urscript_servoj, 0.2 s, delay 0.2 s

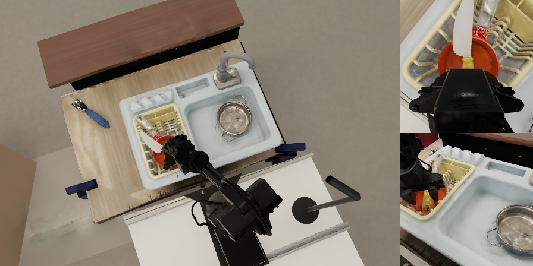R joints 18 -15 60 12 30 -29, 190 70 62, 22 15 -96, 60 -80 1, 38. Camera -36 81 1001, 26 -10 -96, -38 -92 0
servoj([0.3209, -0.2669, 1.0438, 0.2165, 0.5276, -0.5038])
rq_move(80)

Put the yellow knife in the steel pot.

servoj([0.3333, -0.1998, 1.0458, 0.2378, 0.4626, -0.5241])
rq_move(73)
